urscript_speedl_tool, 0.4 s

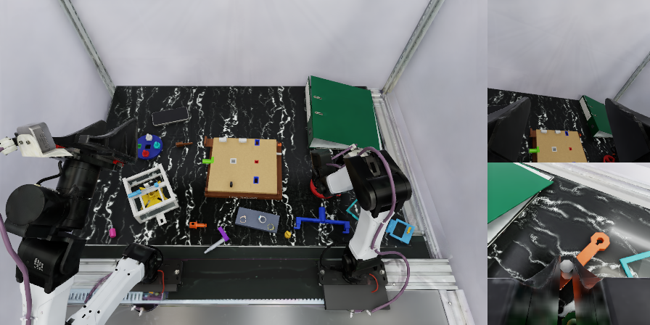R 384 934 520, 85 26 46, 48 0 -88, 12. L -249 451 353, 16 -28 95, 87 -41 -27, 86. Camera 968, -1 86 51, 100 1 0

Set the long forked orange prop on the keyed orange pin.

speedl(in_tool([0.049, -0.004, -0.016, 0.01, -0.01, 0.03]), a=5) # right
rq_move(255) # right
speedl(in_tool([0.000, 0.000, 0.000, 0.00, 0.00, 0.00]), a=5) # left
rq_move(0) # left
